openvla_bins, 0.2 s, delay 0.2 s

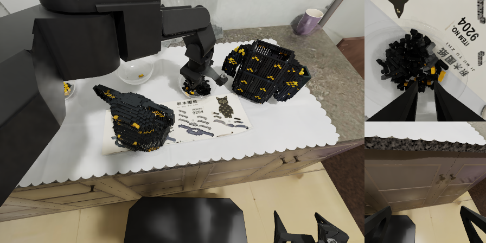R 308 256 435, 13 -47 87, 98 -4 -17, 99. L 43 -138 593, -5 43 90, -60 71 -37, 22. Base. Camera 502, 1 -50 -87

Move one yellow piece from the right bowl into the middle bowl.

128 128 128 128 128 128 252 128 128 129 129 129 128 58 128 128 128
